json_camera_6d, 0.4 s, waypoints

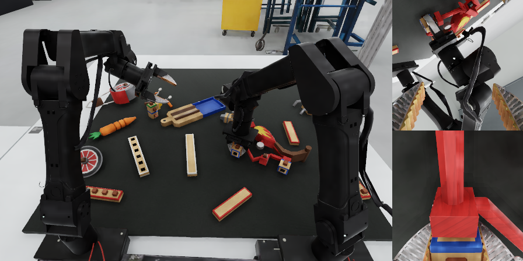R 144 67 739, 1 76 65, 86 32 -39, 31. L -93 -127 681, 89 40 21, 35 -91 22, 59. Camera 566, -1 -75 -66
{"right": {"position": [0.144, 0.067, 0.739], "rotation": [0.502, -0.567, 0.653, 0.865, 0.320, -0.387], "gripper": 0.031}, "left": {"position": [-0.093, -0.127, 0.681], "rotation": [-0.283, 0.124, 0.951, 0.354, -0.908, 0.224], "gripper": 0.059}}

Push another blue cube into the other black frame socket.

{"right": {"position": [0.145, 0.062, 0.740], "rotation": [0.501, -0.585, 0.637, 0.865, 0.318, -0.388], "gripper": 0.000}, "left": {"position": [-0.093, -0.127, 0.681], "rotation": [-0.283, 0.121, 0.951, 0.354, -0.909, 0.221], "gripper": 0.059}}
